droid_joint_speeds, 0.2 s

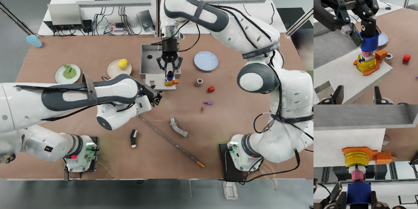R joints 27 46 21 -53 24 60 53, 340 -48 333, -81 -3 -59, 3 -100 1, 34. L joints -22 -14 -41 -142 114 166 -134, 273 21 291, 66 -54 -53, -63 -78 0, 42. Camera -54 20 937, 35 1 -94, -1 -100 -1

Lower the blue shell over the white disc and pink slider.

[0.00, 0.02, 0.01, 0.03, 0.00, -0.02, -0.02, 1.00, 0.00, 0.00, 0.00, 0.00, 0.00, 0.00, 0.00, 0.50]
